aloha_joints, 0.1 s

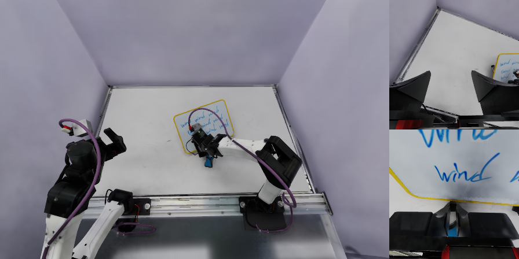R joints 48 100 57 -18 11 19, 263 -36 22, 46 24 -86, 46 -89 -1, 13. L joints -13 29 57 -51 -25 -22, 186 323 289, 91 22 -35, 30 -94 19, 93. Camera -109 9 853, 52 -1 -85, -2 -100 1
[-0.228, 0.502, 0.997, -0.898, -0.428, -0.383, 1.00, 0.837, 1.745, 0.996, -0.312, 0.188, 0.331, 0.14]

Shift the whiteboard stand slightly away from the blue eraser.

[-0.228, 0.502, 0.997, -0.898, -0.428, -0.383, 1.00, 0.840, 1.709, 1.006, -0.341, 0.196, 0.330, 0.00]
